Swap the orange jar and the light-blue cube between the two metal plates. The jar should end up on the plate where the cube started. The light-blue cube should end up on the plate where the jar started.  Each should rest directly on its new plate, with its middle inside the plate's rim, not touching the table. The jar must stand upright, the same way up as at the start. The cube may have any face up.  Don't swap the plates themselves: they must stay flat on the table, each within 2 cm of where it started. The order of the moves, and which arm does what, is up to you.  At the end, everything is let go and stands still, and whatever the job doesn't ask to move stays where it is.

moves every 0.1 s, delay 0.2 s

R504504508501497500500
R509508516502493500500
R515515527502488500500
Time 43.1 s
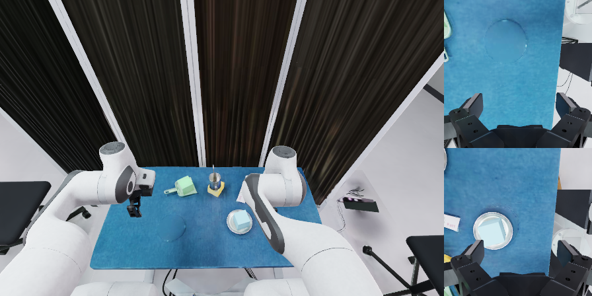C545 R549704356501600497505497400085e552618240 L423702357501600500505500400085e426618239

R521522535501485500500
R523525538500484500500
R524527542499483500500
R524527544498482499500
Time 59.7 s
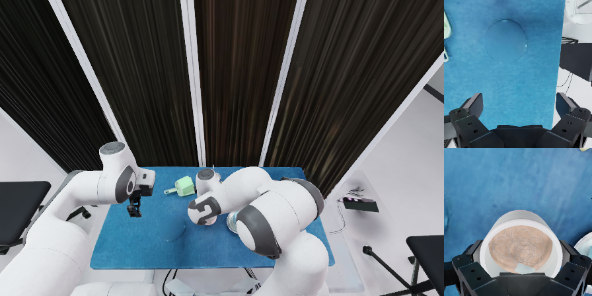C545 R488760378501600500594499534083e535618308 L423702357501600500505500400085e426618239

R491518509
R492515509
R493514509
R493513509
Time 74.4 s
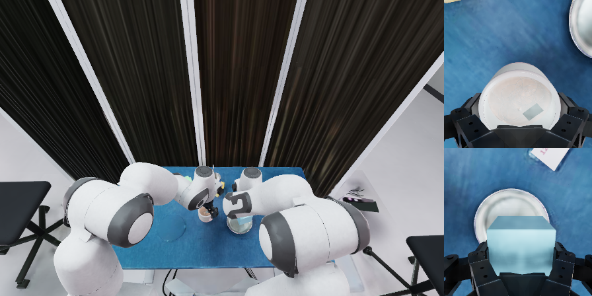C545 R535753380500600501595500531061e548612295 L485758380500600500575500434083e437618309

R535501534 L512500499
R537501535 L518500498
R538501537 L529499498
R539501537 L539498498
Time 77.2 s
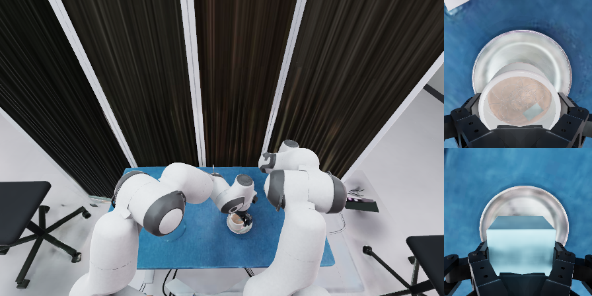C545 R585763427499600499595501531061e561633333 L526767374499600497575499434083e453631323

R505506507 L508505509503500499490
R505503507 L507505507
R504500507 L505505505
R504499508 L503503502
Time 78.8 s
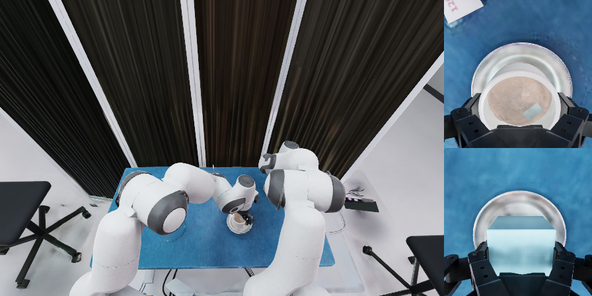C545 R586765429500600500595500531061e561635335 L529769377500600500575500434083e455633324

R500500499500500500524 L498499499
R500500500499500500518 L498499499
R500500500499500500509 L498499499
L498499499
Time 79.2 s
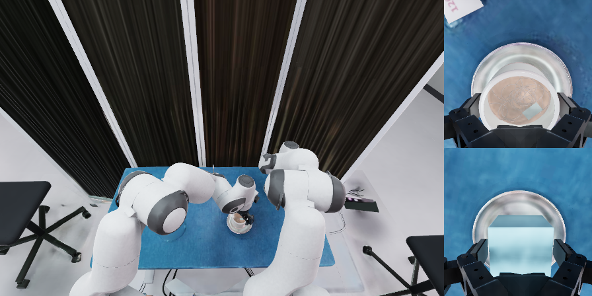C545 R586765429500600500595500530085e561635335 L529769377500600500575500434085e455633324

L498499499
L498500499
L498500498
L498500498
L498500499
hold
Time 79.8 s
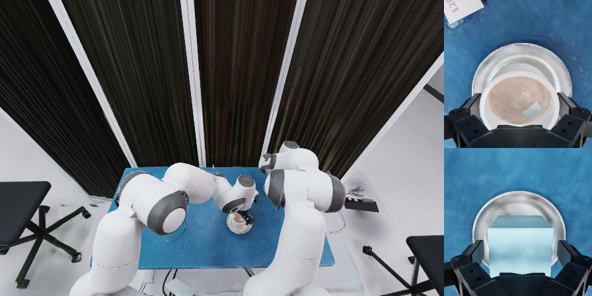C545 R586765429500600500595500530085e561635335 L529769377500600500575500434085e455633324

R500494499 L499494500
R500488499 L500489500
R500482499 L500483500
R500477498 L500479499
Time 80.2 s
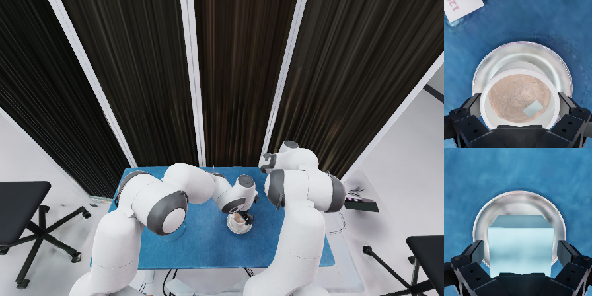C545 R586765429499600499595501531085e561635335 L529768377500600500575500434085e455632323

R500466497 L499470497
R500457496 L499462496
R500447495 L499453495
R500441494 L498446495
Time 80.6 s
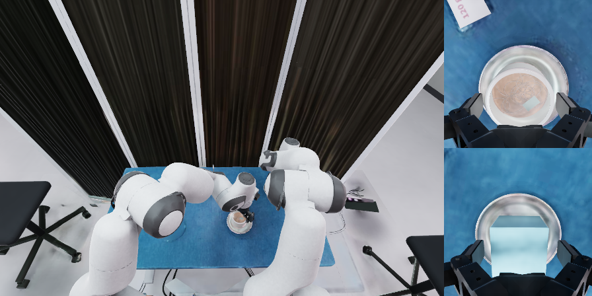C545 R586759430499600499595501531085e561633333 L529761378500600502576501435085e453629320

R499446493 L498451495
R499455492 L498459494
R499471492 L498475494
R499485492 L499489494497501500500
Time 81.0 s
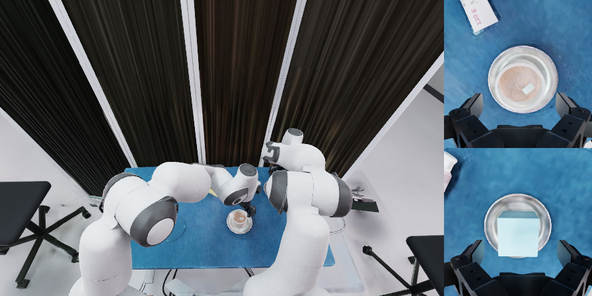C545 R586745431499600499595501532085e560629328 L529748378500600502576501435085e450624314

R499494493 L499498494497501500500
R499498493 L500502494497501500500
R499498493 L501502495497501500500
R499498494 L502501496497501500500
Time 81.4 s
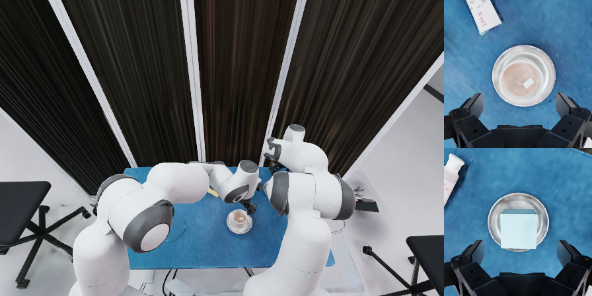C545 R586740430499600500595501532085e560627326 L528743378500600503576502435085e449622311

R499498494 L502500497497501500500
R499498494 L502500498
R499497495
R499497497 L502500501
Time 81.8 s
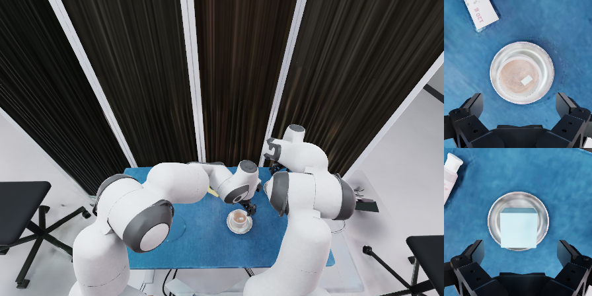C545 R586741430500600499595501531085e560626326 L528744376500600501575501434085e449622311

R500498498 L502500502
L502500502
L503500502
R500501502 L502501502
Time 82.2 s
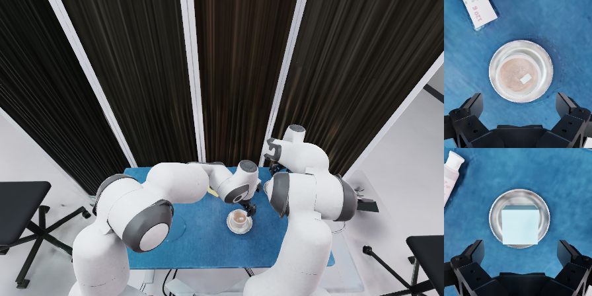C545 R586740428500600499595501530085e560625324 L528744376500600500575500434085e448622311

R500501502 L502501501
R500501502 L501502501
R501501502
R501501502
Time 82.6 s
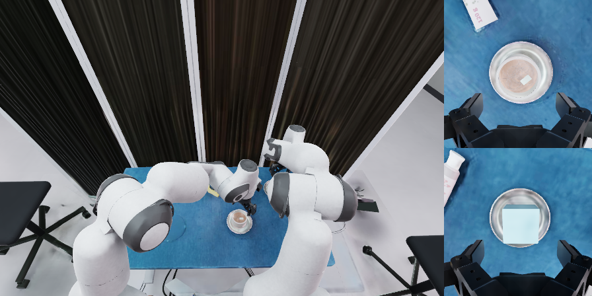C545 R586740428500600499595501530085e560625324 L528743376500600500575500434085e449622311

R500501502
R500501502
R500501502
R500502501
R500502501
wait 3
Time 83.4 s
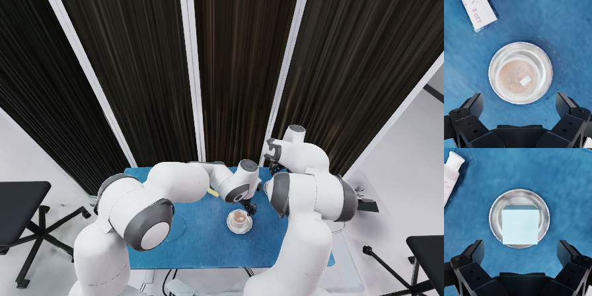C545 R586740428500600500595500530085e560625324 L529744377500600500575500434085e449622312

hold
hold
hold
hold
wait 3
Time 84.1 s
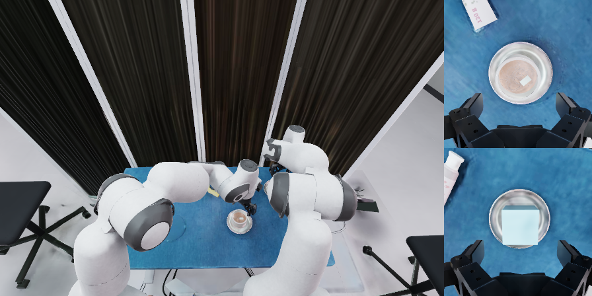C545 R586740428500600499595500530085e560625324 L529744377500600500575500434085e449622312

done
